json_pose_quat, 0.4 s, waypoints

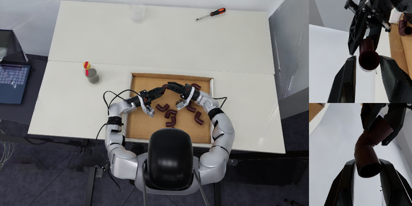R 357 -10 130, 31 94 14, -68 11 73, 24. L 330 24 118, 43 -90 6, -7 -10 -99, 27. Camera -24 53 1003, 32 0 -95, 5 -100 2
{"right": {"position": [0.357, -0.010, 0.130], "rotation": [0.384, -0.140, 0.639, 0.651], "gripper": 0.024}, "left": {"position": [0.330, 0.024, 0.118], "rotation": [0.122, -0.186, 0.658, -0.719], "gripper": 0.027}}

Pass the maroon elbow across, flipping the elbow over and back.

{"right": {"position": [0.357, -0.011, 0.130], "rotation": [0.385, -0.140, 0.640, 0.650], "gripper": 0.038}, "left": {"position": [0.331, 0.022, 0.117], "rotation": [0.124, -0.181, 0.661, -0.718], "gripper": 0.010}}
